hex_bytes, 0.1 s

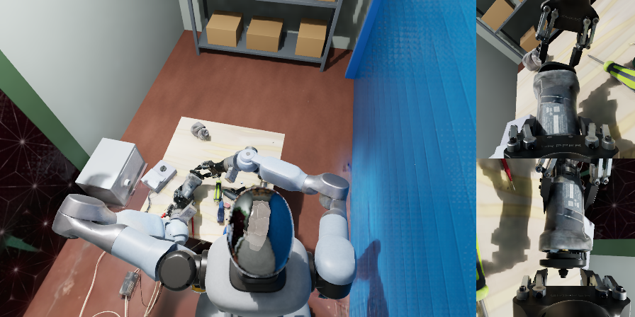R -215 1166 692, -79 59 17, -55 -81 21, 51. L -268 1180 607, -3 48 88, 68 65 -33, 63. Camera 1275, -2 83 55, 100 2 0

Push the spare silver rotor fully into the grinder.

81880280480080080082D7FB7F7802800800800C84
